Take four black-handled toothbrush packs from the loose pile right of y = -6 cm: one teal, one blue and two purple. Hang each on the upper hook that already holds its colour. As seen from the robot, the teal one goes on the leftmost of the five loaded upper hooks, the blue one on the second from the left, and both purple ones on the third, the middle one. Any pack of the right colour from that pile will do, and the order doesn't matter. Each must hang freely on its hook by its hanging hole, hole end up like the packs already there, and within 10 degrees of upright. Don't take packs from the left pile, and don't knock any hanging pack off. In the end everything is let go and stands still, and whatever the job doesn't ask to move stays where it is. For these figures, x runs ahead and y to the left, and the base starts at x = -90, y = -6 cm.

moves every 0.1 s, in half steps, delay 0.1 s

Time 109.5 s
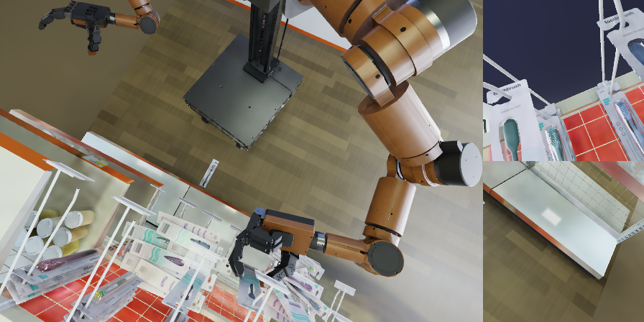C580 R324721424468571437587495450150e383673494 L509645205460470413419467549045e617648275 E524529

L494500493
L496500493
L497500495
L497500495498500500500
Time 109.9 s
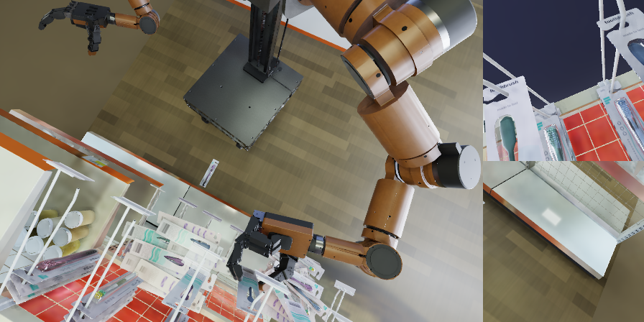C580 R324721424468571437587495450150e383673494 L509646203460469414419467549045e616648274 E524529

L497498495
L497498497
L499500496
L499500496499500502500
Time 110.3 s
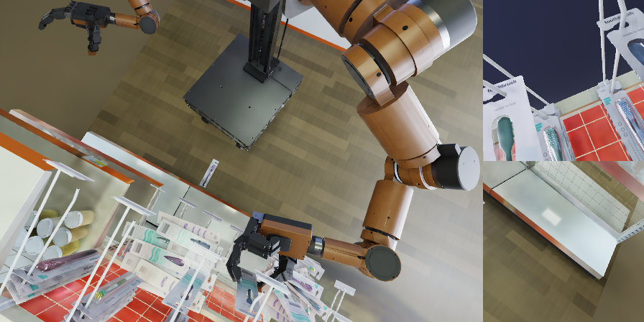C580 R324721424468571437587495450150e383673494 L508646202460468414419468549045e615648273 E524529

L497500497
L497500497
L497500497
L497500495
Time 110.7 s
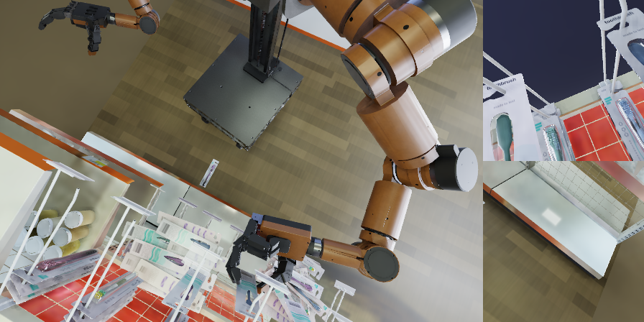C580 R324721424468571437587495450150e383673494 L508646201461467414419467549045e614648273 E524529

L497500495498500500500
L497498497
L499500496
L499500496
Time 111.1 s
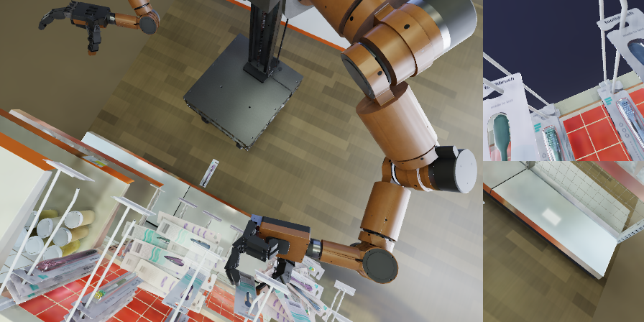C580 R324721424468571437587495450150e383673494 L507646200461466414419467550045e613648272 E524529

hold
hold
hold
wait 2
L500500500498500500540
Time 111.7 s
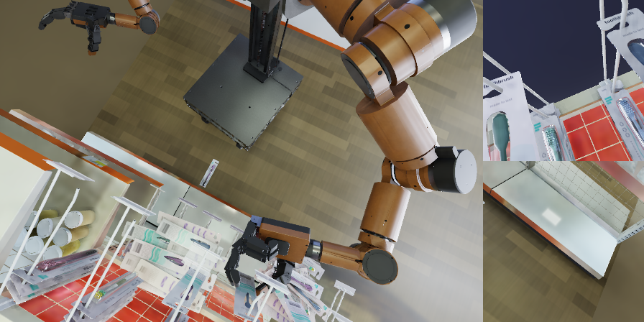C580 R324721424468571437587495450150e383673494 L507646200461466414419467550045e613648272 E524529

L500500500498500500540
L500500500500500500514
hold
hold
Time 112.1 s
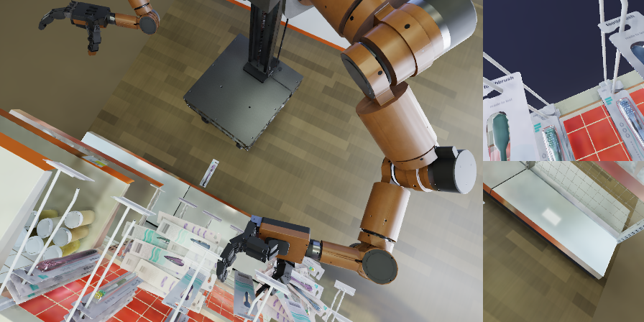C580 R324721424468571437587495450150e383673494 L507646200461466415420468550085e613648272 E524529

hold
hold
hold
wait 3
L512514524e515512521
